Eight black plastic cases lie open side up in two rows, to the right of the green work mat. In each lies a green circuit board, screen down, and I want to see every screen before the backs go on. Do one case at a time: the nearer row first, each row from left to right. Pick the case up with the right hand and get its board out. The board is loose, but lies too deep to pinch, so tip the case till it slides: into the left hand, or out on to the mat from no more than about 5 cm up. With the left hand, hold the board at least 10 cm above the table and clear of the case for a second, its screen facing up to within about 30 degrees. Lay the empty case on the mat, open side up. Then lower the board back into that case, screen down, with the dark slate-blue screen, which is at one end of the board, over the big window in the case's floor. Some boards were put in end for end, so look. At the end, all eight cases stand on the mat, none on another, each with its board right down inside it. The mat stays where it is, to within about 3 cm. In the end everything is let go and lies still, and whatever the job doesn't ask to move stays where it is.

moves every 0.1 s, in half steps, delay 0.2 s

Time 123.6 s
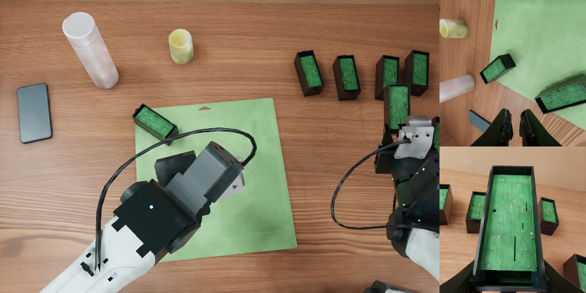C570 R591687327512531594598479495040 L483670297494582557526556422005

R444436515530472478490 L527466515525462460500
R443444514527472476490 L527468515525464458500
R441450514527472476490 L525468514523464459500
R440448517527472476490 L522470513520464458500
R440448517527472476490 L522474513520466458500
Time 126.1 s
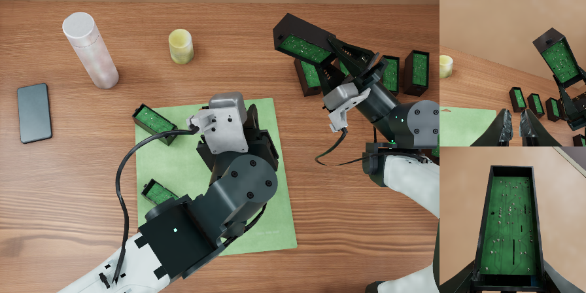C570 R538639343427470562545411509040 L509636312521525595588454492005

R442414501527482487490 L523522515498490456500
R452418499519490493490 L523522515498490456500
R471438498514496497490 L524524517498492456500
R484444493515500501490 L522524519495492455500
R492446490516502502490 L521526520495492455500
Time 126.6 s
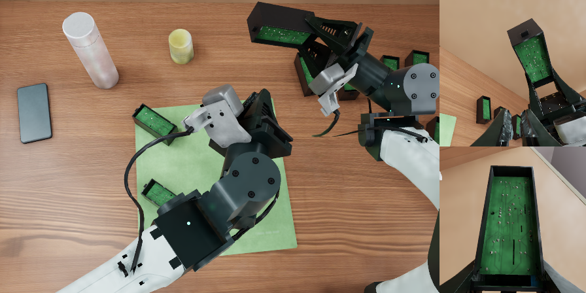C570 R529631345417472548535406506040 L513632316523514596570429493005

R492448490514502503490 L521522522496494452500
R492448490512502504490 L524514529496496457500
R493448492512500504490 L523512536494496464500
R497452493512502504490 L522504541497496469500
R500466496508502503490 L517500528499498477500
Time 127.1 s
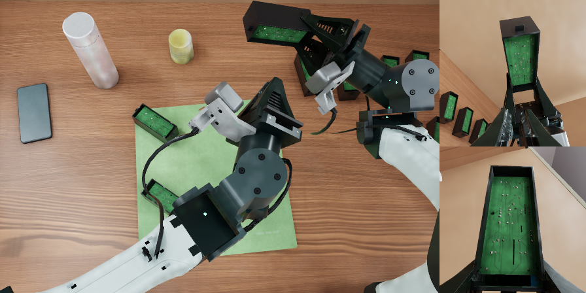C570 R527629345416472547533406504040 L518630320523504597543410494005

R502484499 L514502525499500486500
R501496502 L512506525497500493500
L513506527
L514510525
L513512523
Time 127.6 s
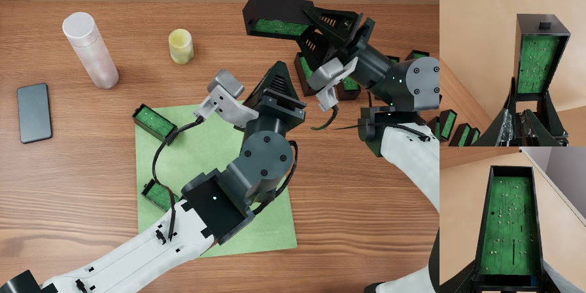C570 R526624344417469546534406500040 L519628325522501598531405494005

L511514524
L511514524
L512516519
L512518515
L513518510
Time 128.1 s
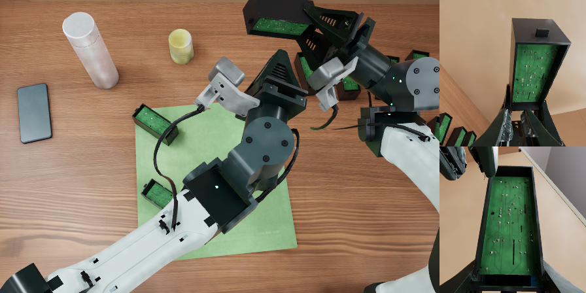C570 R527624344417469546535406500040 L520626329522501598531405494005

L510518509
L510520509
L509520507
L509520507
L507516506
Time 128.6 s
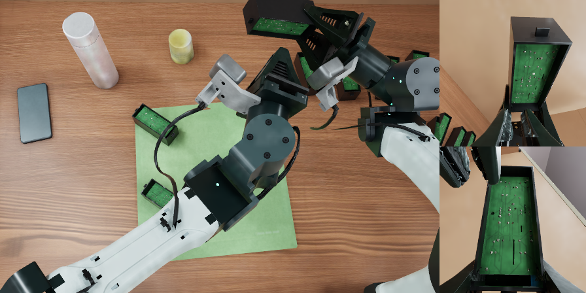C570 R527624344417469546535406500040 L520626329522501597531405494005

L503508503
hold
hold
hold
L500498506500498500500
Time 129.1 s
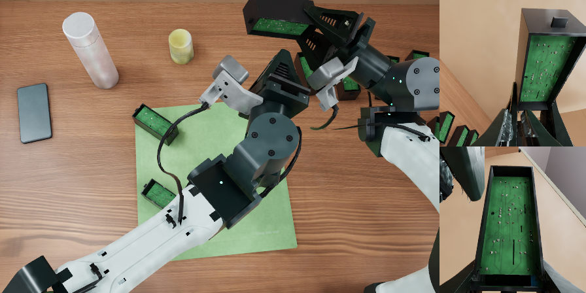C570 R527624344417469546535406500040 L521629330522503597531405495005

L501498513501494497500
L498498516501492497500
L494500511501492497500
L491498505502494499500
L491496504
L491496504
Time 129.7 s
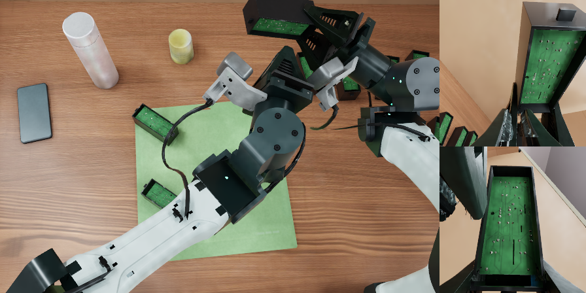C570 R527624344417469546535406500040 L522629332522503598530405496005

L493496503
L492496501
L494498500
L496500501
L496500501
hold
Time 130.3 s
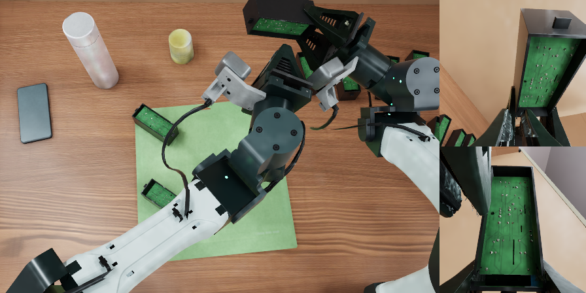C570 R527624344417469546535406500040 L521628332520502598530405496005

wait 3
R500500500514506492490
R500500500528512485490
R500500500544518476490
R500500500553520471490
R501500502560524466490
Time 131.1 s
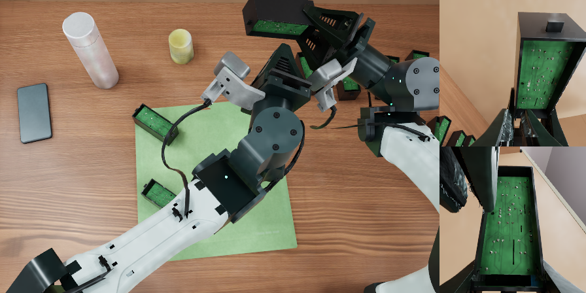C570 R526624344417469546531405493040 L521628332519502598530405496005

R501502502562524465490
R503502501559524469490
R503502501553522471490
R501502502537516479490
R501502502523510487490
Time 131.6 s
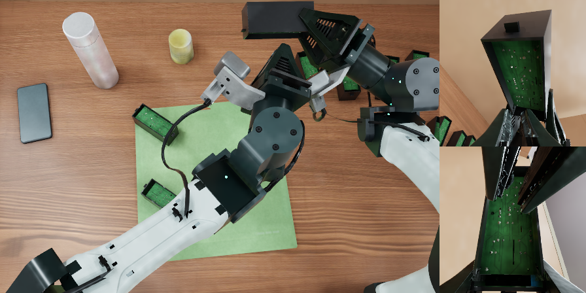C570 R526624343416469545511410458040 L521628332519502598530405496005

R501502502500502500490
R503502501480494510490
R503502501464488518490
R501502502454484524490
R501502502447482529490
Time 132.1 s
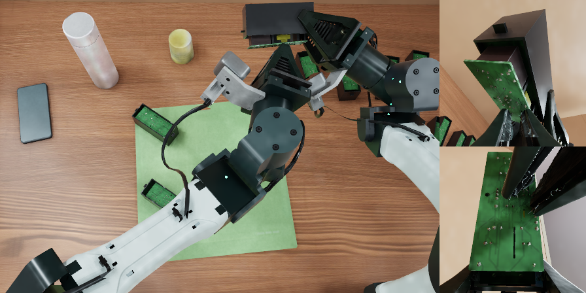C570 R526624343416469545506413452040 L521628332519502598530405496005

R501502502443480531490
R501502502447482529490
R501502502450484526490
R501502502464488518490 L500492496500500500516
R501502502476494511490 L501482491500500500516
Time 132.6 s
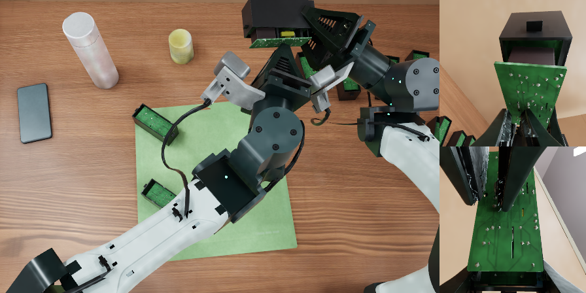C570 R526624343417469546523405478040 L521628332519502598530405496005

R503502501488496507490 L502472489499498498540
R503502501493498503490 L500462489501498497540
R501502502494500502490 L500462489502498495530
L499470487502498495512
L499478487
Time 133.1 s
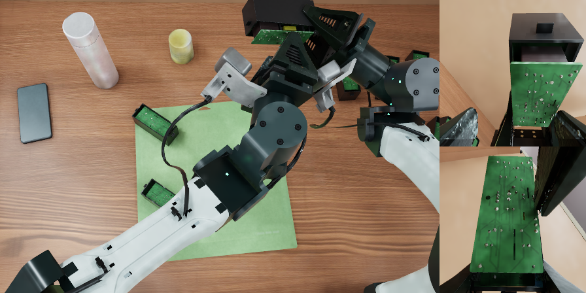C570 R526624344417469546531405492040 L521627333518504598532405498060

L499482487
L500482489
L498482494
L498482501
L498484507
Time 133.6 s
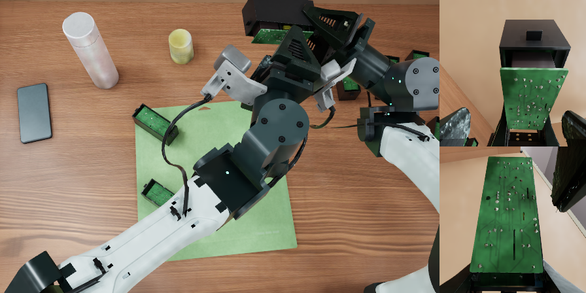C570 R526624344417469546531405493040 L521626333517504598532405498068

L500488504
L501494508
L499500513
L499500513
L501504513
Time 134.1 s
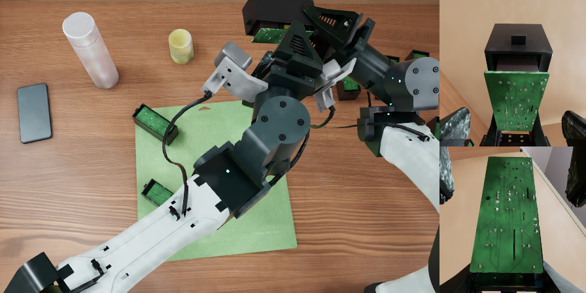C570 R526624344417469547532405493040 L521623333517502599531405497068

L504510509
L505510509
L505512507
L505512507
L505512507
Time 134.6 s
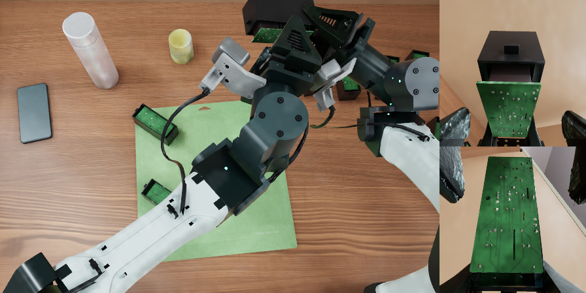C570 R526624344417469547532405493040 L520622334516501599530405496068

L504512505
L503508503
L503504501
hold
hold
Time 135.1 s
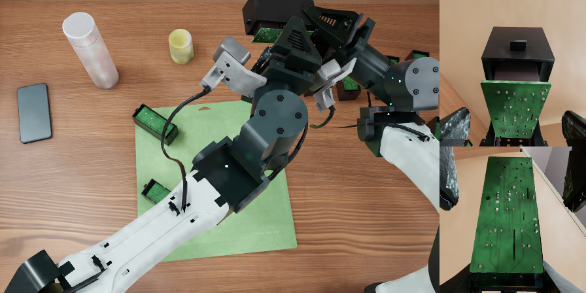C570 R526624344417469547532405493040 L521623335518502598530405497068

hold
hold
hold
L500500500500500500460
L500500500500500500460
L500498500500500500479
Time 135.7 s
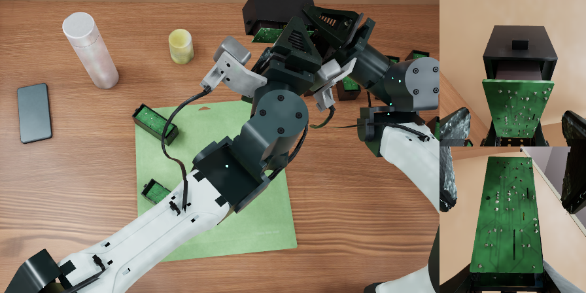C570 R526624344417469547532405493040 L521623335518503598530405497068

L500498500500500500492
L500498500500500500492
L500498500500500500492
L499500492
L501500485
L502502473
L503504463
L500504455
L501506448
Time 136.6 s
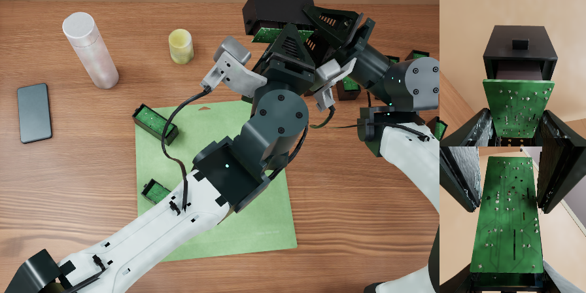C570 R526624344417469547532405493040 L521623335518503598530405497034

L500496440
L500488434502500499490
R503506497492502501490 L489462433513506495490
R502512495484502502490 L475436437525512488490
R503522497469506503490 L456418446536512488490
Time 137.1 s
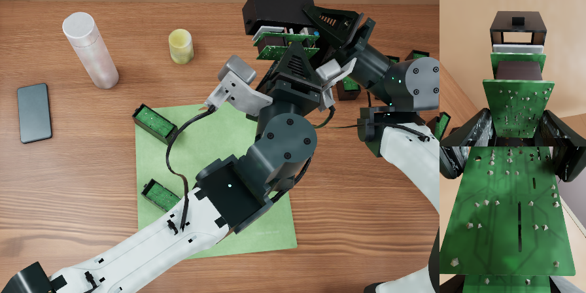C570 R526623344417469547532405493040 L523623327519503598530405497034

R504528499457508504490 L453412450542516492490
R505528496453508505490 L455426455544518502490
R507520495455510507490 L456438465544516509490
R506522498454510509490 L457444467546514514490
R504526499454510507490 L460446464547514516490
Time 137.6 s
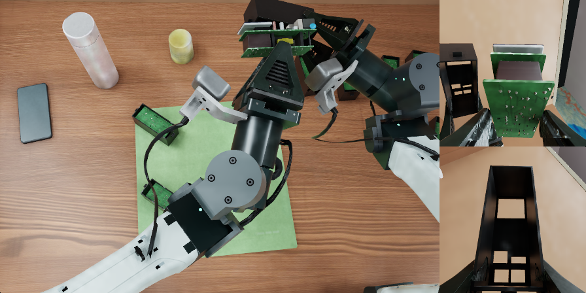C570 R527626343420481557533407515040 L515608318524475594517406471034

R504528500452510508490 L460448464550512519490
R506522500454510507490 L461448461550510519490
R504512500456510509490 L465454460550508523490
R504500500459510510490 L467456459550508523490
R503490501461510511490 L466458457551506525490
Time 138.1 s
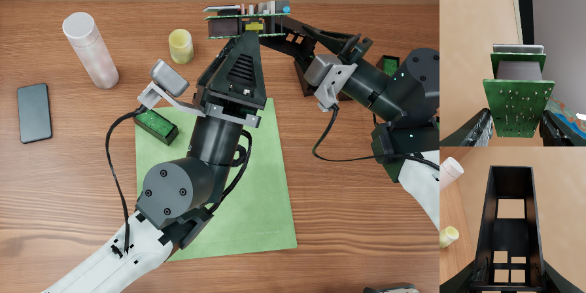C570 R528634341425502566537418544040 L504596316529449581519420443034

R503488501461510511490 L466460457551504525490
R503490501461510511490 L470464456550502528490
R503490501461510511490 L473468457548502529490
R499484503476508509490 L490486468531502524490
R499482503478506509490 L494494472527502524490
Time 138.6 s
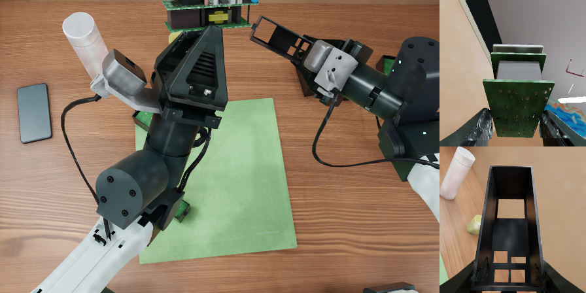C570 R530638341430520568543435563040 L494587312533430564525442423034

R498488501476504509490 L491494476526500522490
R497488503476504509490 L485492478528498521490
R496486506484502508490 L493498483519498516490
R494490507488502507490 L498496484514500514490
R494498507490500506490 L495492483513500510490
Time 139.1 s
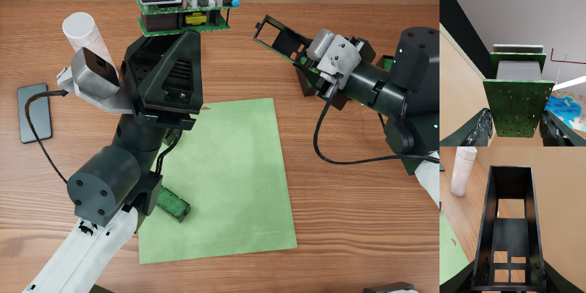C570 R531639339434533567549451572040 L489582308542423548533463413034

R492500507490500506490 L488488481513498506490
R492498507490498506490 L486484480512498504490
R492498507490498506490 L486482480512500504490
R492498507490498506490 L486480480512500504490
R493500509491498505490 L489480478511500502490
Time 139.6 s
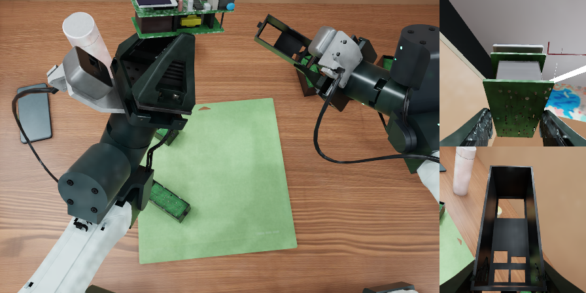C570 R531639339435536567551456574040 L487582308546423545535469412034

R491500510493498505490 L494484479509502501490
R492500512495496504490 L496484480508502499490
R491500510495496504490 L495484481507502497490
R492502507497496503490 L495484481507500497490
R494500500 L495484483506500498490
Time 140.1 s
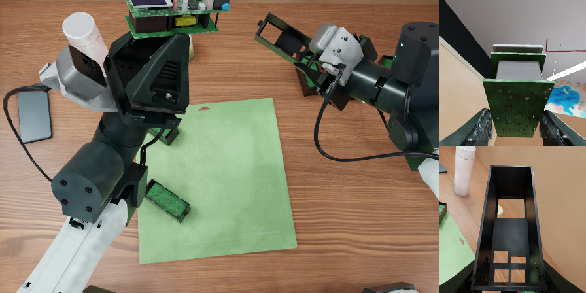C570 R531639339435537566552459574040 L486582308547424544536472411034

R494498500 L496486484
R496496500 L496486484
L496490489
L498494494
hold
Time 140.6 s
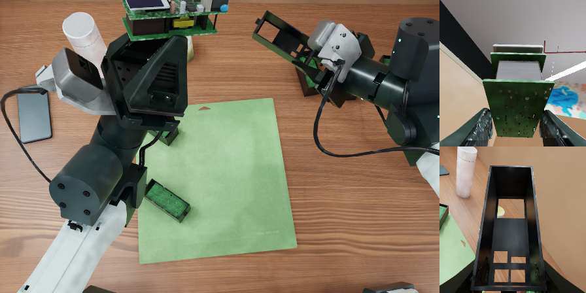C570 R531639340434537565552460576040 L486580306547422542536474411034

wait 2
R488516485497500499490
R473528470494502500490
R460548453489504500490
R461560444485508499490
R466558445483510500490
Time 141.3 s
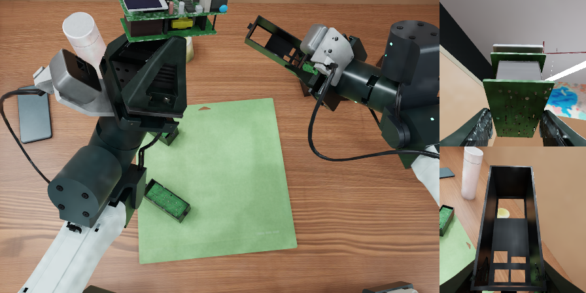C570 R526641337432538563550462578040 L486580306547422541536474410034

R486540465489512500490
R486542465487514499490
R480550460487514499490
R469560448483512500490
R486548465489512500490
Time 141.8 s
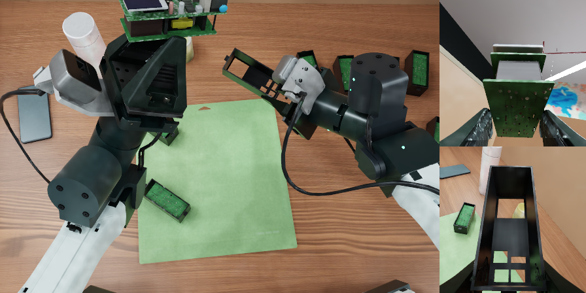C570 R517649328432543559551470581040 L486580306547422541536474410034

R490548468487514499490
R484552463487514499490
R470562451485512499490
R487548466489512500490
R490550469487514499490
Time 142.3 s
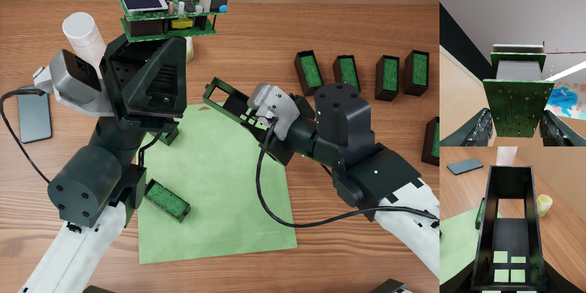C570 R509659319432548556552478583040 L486580306547422541536474410034

R485554467487514501490
R474566456485512499490
R490556469489512498490
R492562475486514497490
R486574475484514498490
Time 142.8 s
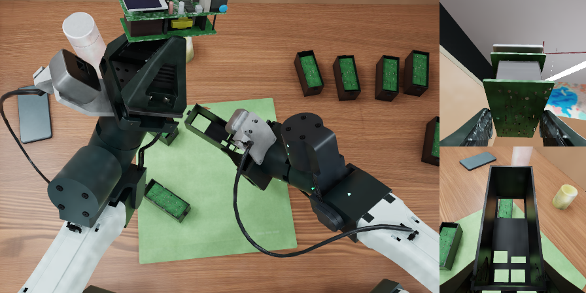C570 R502666311432552553553484583040 L486580306547422541536474410034

R478590466481514495490
R479602467479514495490
R484602474481514495490
R493592481484514493490
R498594488489512494490 L509512518494502502490
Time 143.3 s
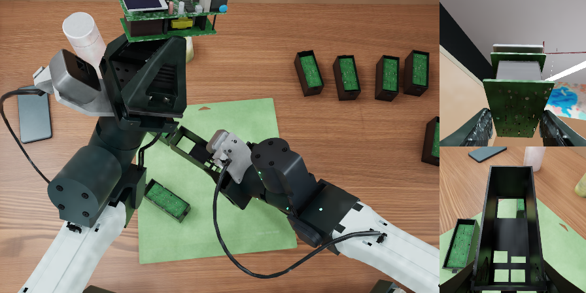C570 R493678304433556549555494583040 L486580306547422541536474410034

R498596494496510495490 L520524535489502504490
R509584495495508493490 L520526535491502504490
R515586494494508490490 L526544546475502508490
R510578503499508492490 L531554552464504512490
R510584503499506492490 L532558543458504514490
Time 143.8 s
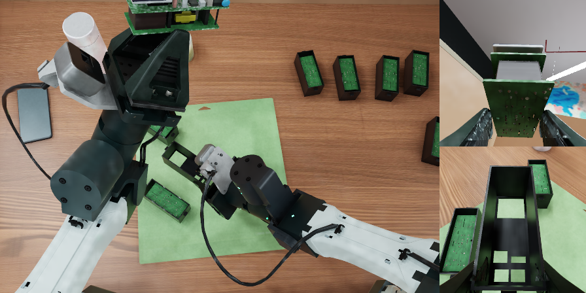C570 R488692303434558547557498582040 L487582309548425545536470412034

R516594498496506491490 L531554524460506513490
R520584496496506491490 L529552508461508511490
R520576496499504492490 L526558505461508511490
R520564496499504492490 L525566503461508509490
R522556496498504490490 L525572503459508510490
